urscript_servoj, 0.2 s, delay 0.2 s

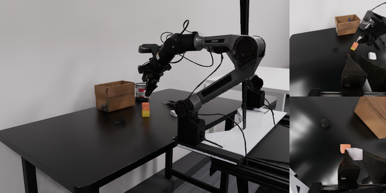R joints 54 129 -119 -2 59 8, 341 136 111, 25 27 -93, 74 -67 0, 32. L joints 4 39 -31 -21 41 30, 221 270 216, 73 -17 -66, -22 -97 0, 24. Camera -480 1046 392, 66 -72 -24, -73 -68 1
servoj([0.9418, 2.2582, -2.0716, -0.0351, 1.0330, 0.1343]) # right
rq_move(173) # right
servoj([0.0640, 0.6819, -0.5394, -0.3650, 0.7159, 0.5303]) # left
rq_move(194) # left

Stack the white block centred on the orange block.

servoj([0.9556, 2.2803, -2.0231, -0.0433, 0.9505, 0.1475]) # right
rq_move(255) # right
rq_move(193) # left
